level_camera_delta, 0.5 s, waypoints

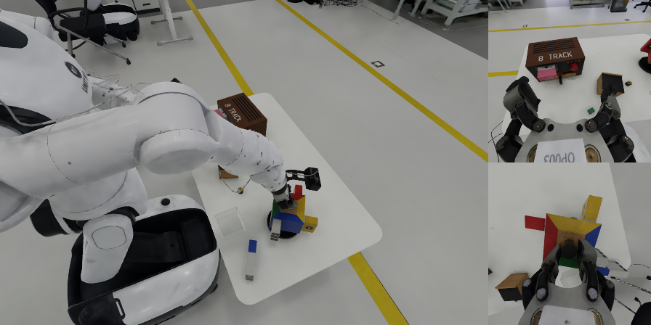R 153 707 385, 44 90 0, -1 0 -100, 30. L -200 645 782, 91 29 28, 29 0 -96, 120. Camera 865, 0 78 62, 100 0 0

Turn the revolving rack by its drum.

R500500502500513500524 L500500500
